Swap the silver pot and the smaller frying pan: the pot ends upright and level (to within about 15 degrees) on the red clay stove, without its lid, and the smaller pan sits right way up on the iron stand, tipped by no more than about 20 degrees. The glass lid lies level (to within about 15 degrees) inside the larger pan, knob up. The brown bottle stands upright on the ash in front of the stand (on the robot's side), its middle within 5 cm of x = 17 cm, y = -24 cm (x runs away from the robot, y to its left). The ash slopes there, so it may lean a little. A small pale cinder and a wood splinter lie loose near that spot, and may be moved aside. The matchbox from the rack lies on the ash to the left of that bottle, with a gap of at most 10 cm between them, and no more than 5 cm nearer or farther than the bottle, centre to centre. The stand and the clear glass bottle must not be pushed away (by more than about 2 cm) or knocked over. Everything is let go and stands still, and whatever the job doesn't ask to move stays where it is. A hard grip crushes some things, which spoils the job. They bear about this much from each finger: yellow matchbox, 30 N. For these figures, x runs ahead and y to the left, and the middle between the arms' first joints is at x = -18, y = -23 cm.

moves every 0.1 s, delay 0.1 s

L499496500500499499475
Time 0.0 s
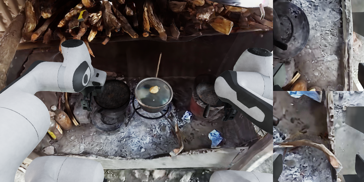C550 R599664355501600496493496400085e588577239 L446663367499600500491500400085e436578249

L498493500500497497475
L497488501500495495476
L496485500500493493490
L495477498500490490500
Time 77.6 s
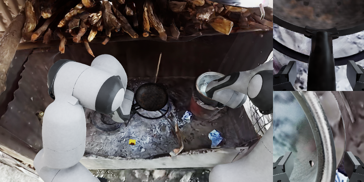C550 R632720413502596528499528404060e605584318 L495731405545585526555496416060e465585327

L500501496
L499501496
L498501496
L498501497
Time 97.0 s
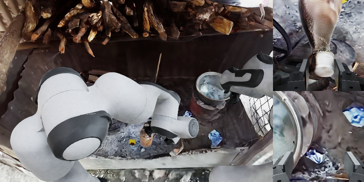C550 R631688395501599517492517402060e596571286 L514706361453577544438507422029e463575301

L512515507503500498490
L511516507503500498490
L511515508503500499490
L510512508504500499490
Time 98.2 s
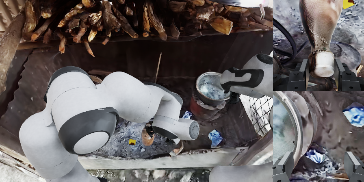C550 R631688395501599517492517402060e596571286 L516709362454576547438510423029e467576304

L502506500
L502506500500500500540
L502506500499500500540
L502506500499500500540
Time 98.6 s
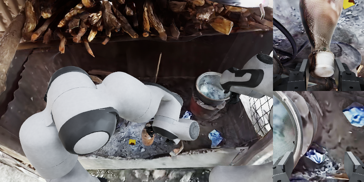C550 R631688395501599517492517402060e596571286 L516710363454575547438511423037e467577305

L502506499499500500533
L500505499499500500522
L498502498499500500511
L497500498
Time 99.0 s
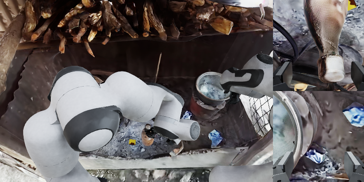C550 R631688395501599517492517402060e596571286 L517712363454576547438511422070e468577306

L497498499
L497498499
L497498499
L497498499
L497498499
L497498499
L501491495
L504484492
L509472486
L514461480
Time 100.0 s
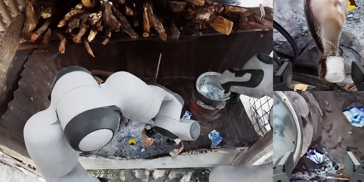C550 R631688395501599517492517402060e596571286 L518710362455576547438511422070e467577304

L518452476
L519447475
L519447474
L518449474
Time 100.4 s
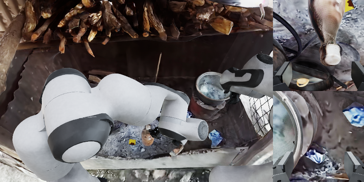C550 R631688395501599517492517402060e596571286 L524698357456576548438513423070e464574299

L512463481
L506477487498500502500
L500489491498499503500
L497495493497499503500
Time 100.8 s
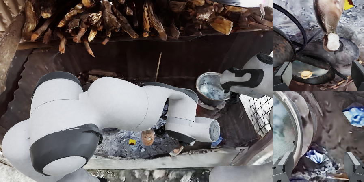C550 R631688395501599517492517402060e596571286 L528690354457576549437514423070e461573295

L497496493497499503500
L498497493497499503500
L499496494498499502500
L501496496
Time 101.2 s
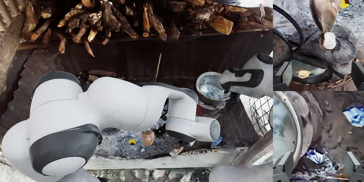C550 R631688395501599517492517402060e596571286 L526690352455576547438511422070e461573295

L502497497
L501498499
hold
hold
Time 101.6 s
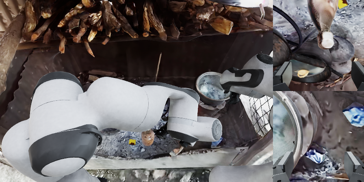C550 R631688395501599517492517402060e596571286 L527689352454576546438510422070e461573294

hold
hold
hold
hold
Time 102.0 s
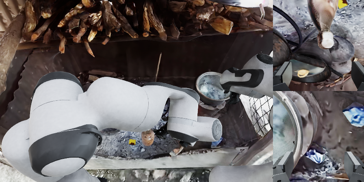C550 R631688395501599517492517402060e596571286 L527689352454576546438510422070e461573294

hold
hold
hold
hold
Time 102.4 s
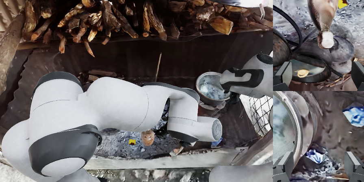C550 R631688395501599517492517402060e596571286 L527689352454576546438510422070e461573294

hold
hold
hold
hold
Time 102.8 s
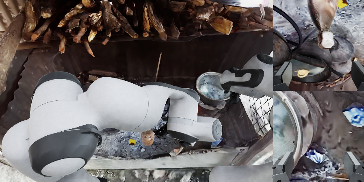C550 R631688395501599517492517402060e596571286 L527689352454576546438510422070e461573294

done
